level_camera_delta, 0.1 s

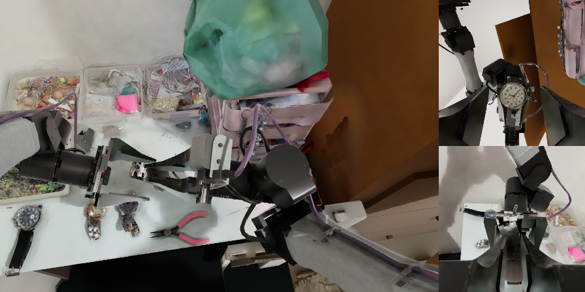R -71 449 190, -99 -10 6, 8 -21 97, 16. L -93 525 210, 93 36 -3, 11 -21 97, 65. Camera 673, 7 88 47, 100 -8 0

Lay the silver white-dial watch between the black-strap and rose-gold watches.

R500500500500500500484 L511486499506500501501
